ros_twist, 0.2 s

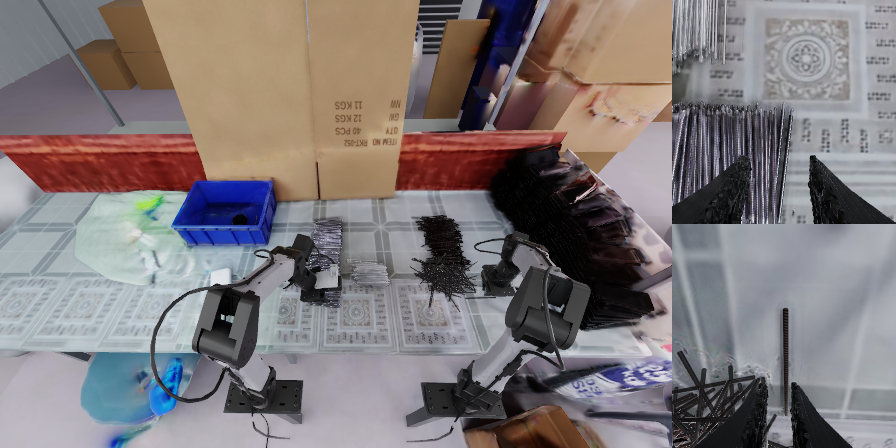R 300 -427 46, 3 -3 -100, -100 0 -3, 18. L 270 110 73, -2 -50 -87, -100 0 2, 39. Camera -113 57 877, 65 2 -76, 2 -100 -2

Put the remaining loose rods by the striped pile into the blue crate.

right_twist: {linear: {x: -0.001, y: -0.002, z: -0.019}, angular: {x: -0.02, y: 0.02, z: 0.00}}
right_gripper: {position: 0.019}
left_twist: {linear: {x: -0.010, y: -0.031, z: -0.057}, angular: {x: 0.00, y: -0.10, z: -0.13}}
left_gripper: {position: 0.040}
